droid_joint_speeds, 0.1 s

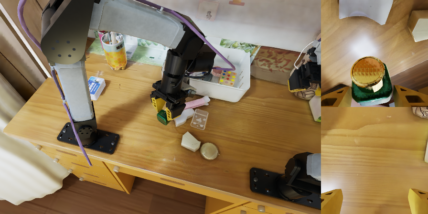R joints -3 76 66 -68 -2 -8, 256 -321 151, 21 2 -98, 8 -100 0, 65. L joints -56 101 74 -79 15 -20, 105 77 94, -36 6 -93, -54 -83 15, 39. Camera -198 20 560, 56 13 -82, 25 -97 1

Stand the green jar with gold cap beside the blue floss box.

[0.00, 0.00, 0.00, 0.00, 0.00, 0.00, 0.30, 0.37, -0.58, -0.43, 0.24, -0.24, 0.14, 1.00]
